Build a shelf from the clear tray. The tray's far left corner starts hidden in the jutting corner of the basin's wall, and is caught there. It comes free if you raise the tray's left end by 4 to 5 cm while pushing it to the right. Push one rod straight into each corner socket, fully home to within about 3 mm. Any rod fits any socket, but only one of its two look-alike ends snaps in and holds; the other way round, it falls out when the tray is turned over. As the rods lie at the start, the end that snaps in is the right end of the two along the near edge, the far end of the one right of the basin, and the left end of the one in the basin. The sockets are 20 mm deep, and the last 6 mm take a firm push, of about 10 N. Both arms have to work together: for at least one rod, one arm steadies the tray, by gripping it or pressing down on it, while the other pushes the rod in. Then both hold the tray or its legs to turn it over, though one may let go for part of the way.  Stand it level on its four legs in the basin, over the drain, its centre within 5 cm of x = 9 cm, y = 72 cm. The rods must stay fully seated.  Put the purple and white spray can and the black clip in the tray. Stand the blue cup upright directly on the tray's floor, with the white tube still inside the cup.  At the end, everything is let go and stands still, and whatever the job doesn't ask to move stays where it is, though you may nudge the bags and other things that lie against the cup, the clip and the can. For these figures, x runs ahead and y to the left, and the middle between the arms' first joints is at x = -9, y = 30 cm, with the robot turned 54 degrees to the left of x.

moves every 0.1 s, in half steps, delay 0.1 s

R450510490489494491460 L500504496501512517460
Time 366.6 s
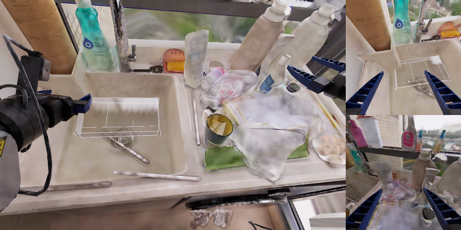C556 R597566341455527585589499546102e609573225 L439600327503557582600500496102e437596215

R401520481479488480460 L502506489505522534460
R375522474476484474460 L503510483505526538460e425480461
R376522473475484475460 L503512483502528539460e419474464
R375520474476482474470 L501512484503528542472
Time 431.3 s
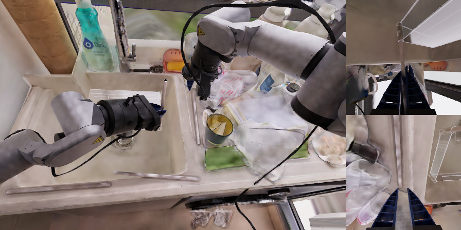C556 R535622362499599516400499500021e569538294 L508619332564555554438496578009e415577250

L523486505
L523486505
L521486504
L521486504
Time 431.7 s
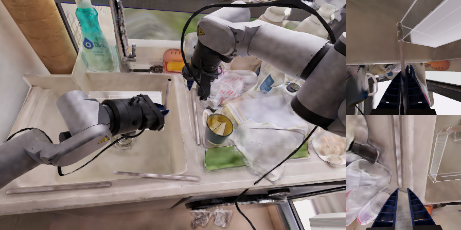C556 R535622362499599516400499500021e569538294 L511619333564555554438496578009e417578251

L522484502
L523482500
L529480499503502495492
L529480499503502495492
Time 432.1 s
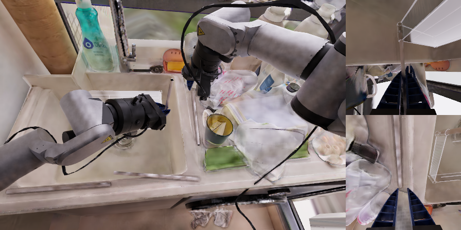C556 R535622362499599516400499500021e569538294 L513619333563555554437496578009e418579251

L513488501
L506490501
L505490503
L506490501
L506490501
L506492501
L506490501
L506490501
L518488485501500506492
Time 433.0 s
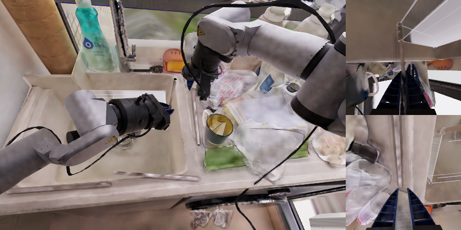C556 R535622362499599516400499500021e569538294 L515618333564554554438496578009e420580252

L531484470501500510492
L535478458502502508492
L527484456500504507492
L520490452
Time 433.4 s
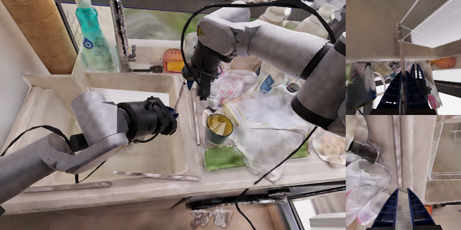C556 R535622362499599516400499500021e569538294 L519616326560560553438492578009e422582250

L515492448503504499492
L509500447501506498492
L506502448499506497492
L498520466501504494492
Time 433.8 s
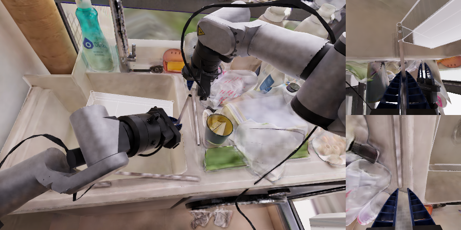C556 R535622362499599516400499500021e569538294 L521616316561560552441492580009e421584246

L493534481502504489492
L484548492501504491492
L485546498501506491492
L492526498500504496492
